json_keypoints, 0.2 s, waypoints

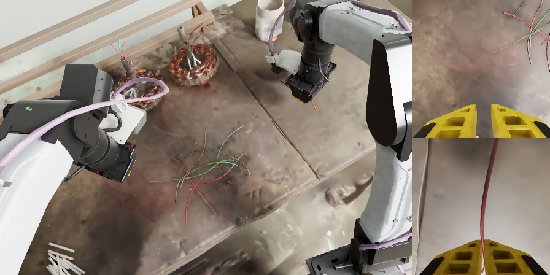R 374 -292 64, 1 0 -100, 52 -86 1, 1. L 294 144 178, 22 -1 -97, -63 -76 -13, 12. Camera 1 3 714, 47 -5 -88, -30 -95 -10
{"right": {"points": [373.1, -291.2, 184.5, 368.3, -282.4, 64.4, 379.2, -300.6, 64.5]}, "left": {"points": [267.6, 145.2, 295.4, 284.1, 131.4, 176.2, 304.4, 155.9, 180.5]}}

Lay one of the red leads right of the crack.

{"right": {"points": [383.4, -338.4, 163.6, 378.8, -329.1, 43.6, 385.1, -348.1, 43.6]}, "left": {"points": [287.7, 91.9, 243.5, 287.3, 85.1, 122.6, 315.5, 100.0, 126.0]}}
